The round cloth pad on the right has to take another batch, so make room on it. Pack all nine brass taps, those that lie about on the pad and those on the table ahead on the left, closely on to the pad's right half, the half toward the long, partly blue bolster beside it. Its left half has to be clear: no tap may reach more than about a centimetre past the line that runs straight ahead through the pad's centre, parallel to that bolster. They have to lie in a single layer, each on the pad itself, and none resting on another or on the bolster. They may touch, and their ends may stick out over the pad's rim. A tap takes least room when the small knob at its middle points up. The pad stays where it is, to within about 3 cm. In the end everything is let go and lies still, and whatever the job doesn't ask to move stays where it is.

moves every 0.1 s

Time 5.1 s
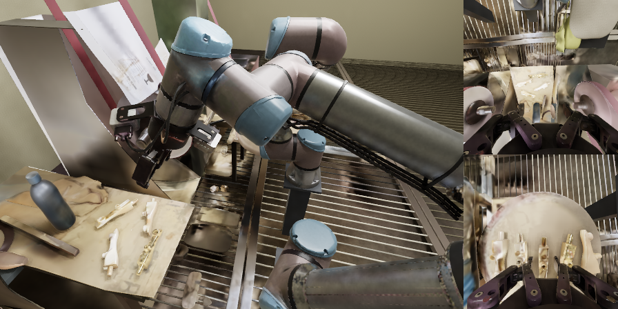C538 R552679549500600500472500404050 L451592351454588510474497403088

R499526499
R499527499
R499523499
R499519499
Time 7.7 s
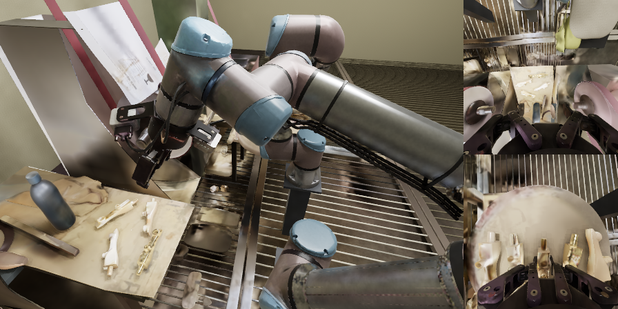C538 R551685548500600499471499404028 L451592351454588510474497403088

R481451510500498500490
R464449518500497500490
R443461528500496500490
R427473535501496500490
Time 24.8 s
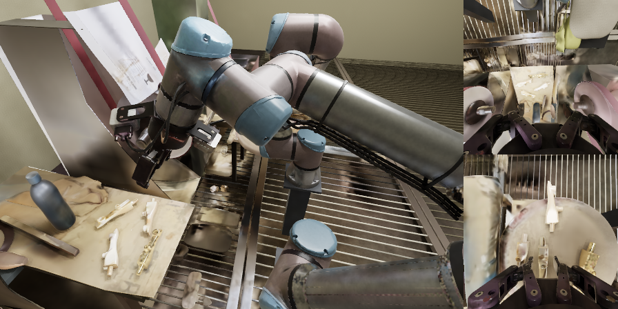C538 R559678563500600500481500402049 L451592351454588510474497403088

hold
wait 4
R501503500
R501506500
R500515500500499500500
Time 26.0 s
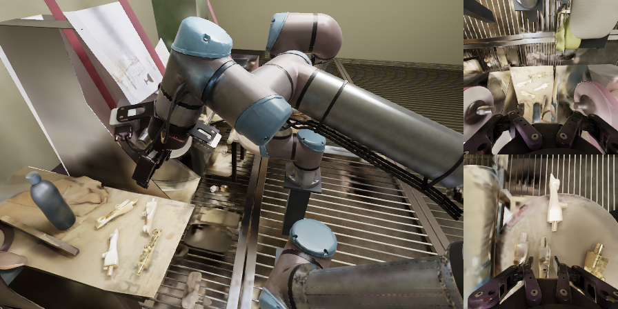C538 R558684564500600500483500402049 L451592351454588510474497403088

R499519498
R500513498
R500508498
R500505499500500500460
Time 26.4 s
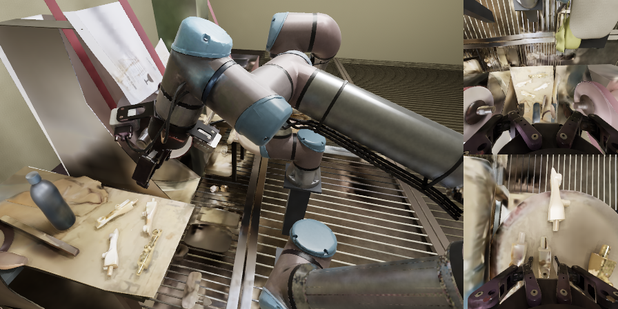C538 R558687563500600500483500401049 L451592351454588510474497403088

R500503499500500500460
R500502499500500500460
R500501498
R500501498500500500466
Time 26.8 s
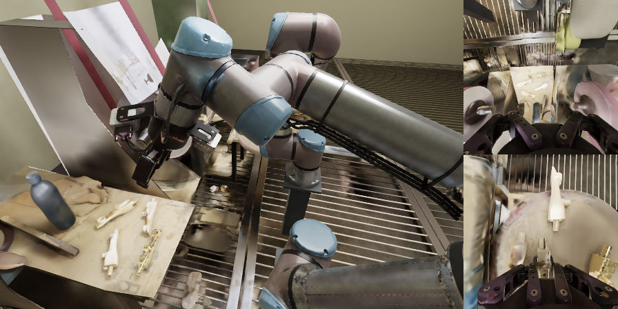C538 R558688563500600500483500401028 L451592351454588510474497403088

R500501499500500500472
R500500499500500500472
R500500499500500500472
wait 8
R500494500
R500489500
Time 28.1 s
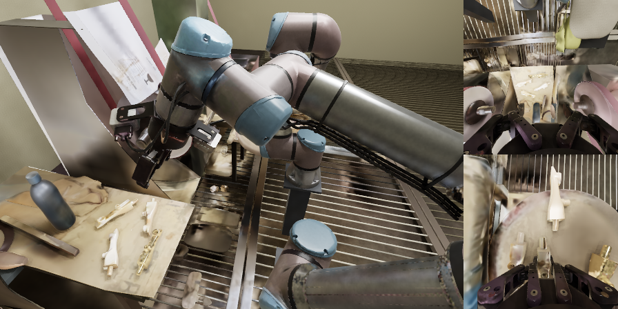C538 R558688563500600500483500401028 L451592351454588510474497403088

R501472500500498500490
R502456502500497500490
R523450503500489500490
R543449503500482500490
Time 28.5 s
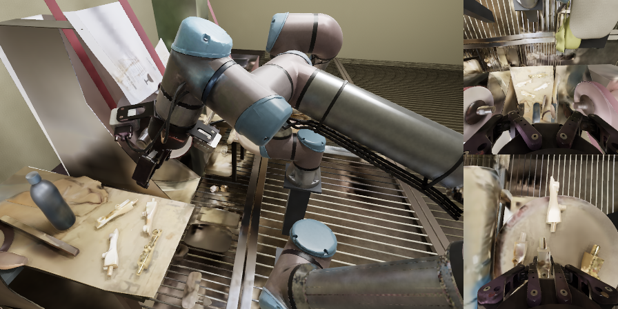C538 R560680563500600499487499401028 L451592351454588510474497403088

R567461503501477500490
R584474503501474500490
R587485503501475500490
R584492502501477500490
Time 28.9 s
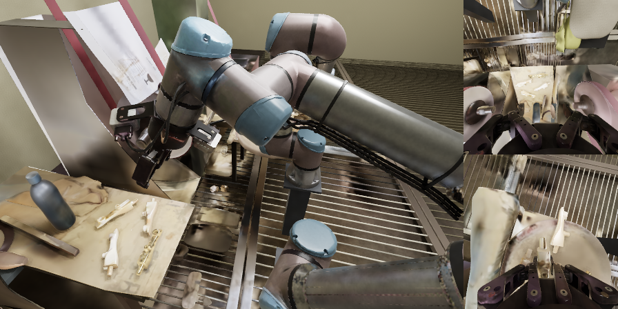C538 R577673563500600499507499400028 L451592351454588510474497403088

R568495502501482500490
R553497502501486500490
R535498502500491500490
R521498502500495500490
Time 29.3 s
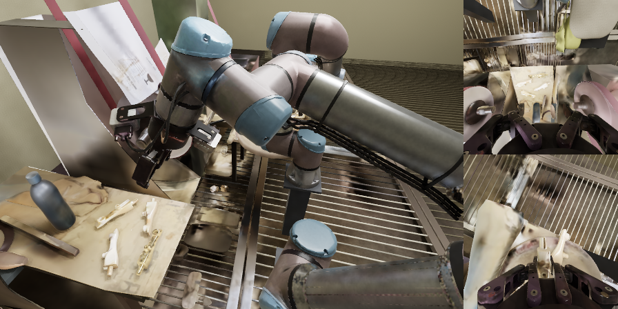C538 R591673563499600499519500402028 L451592351454588510474497403088

R512498502
R506498502
R504498502
R503498502
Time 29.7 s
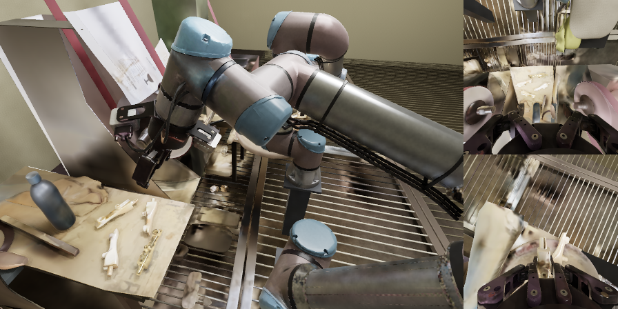C538 R593673563499600499521499402028 L451592351454588510474497403087

R502498502
R501499501
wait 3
R500503500
R500506500
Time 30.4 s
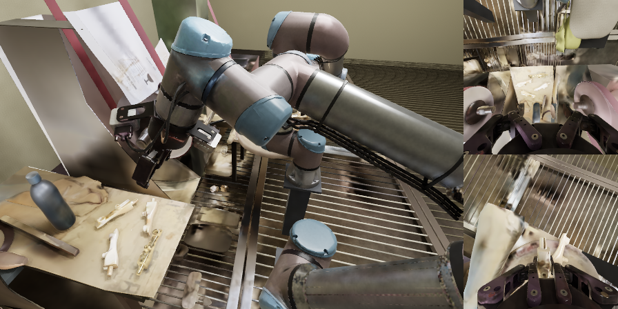C538 R593672564500600500521500402028 L451592351454588510474497403087

R500515500
R499524499
R499532499
R499538499
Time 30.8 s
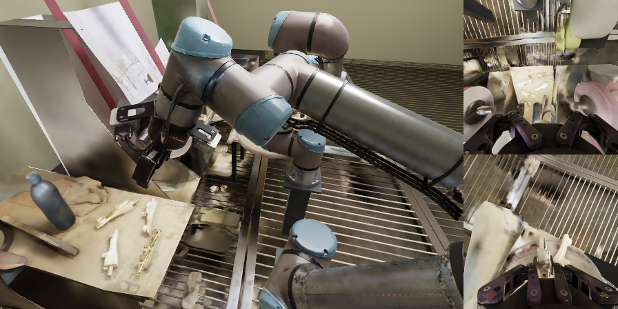C538 R593677564500600500521500402028 L451592351454588510474497403087

R499536499
R499533499
R499526498
R499521498
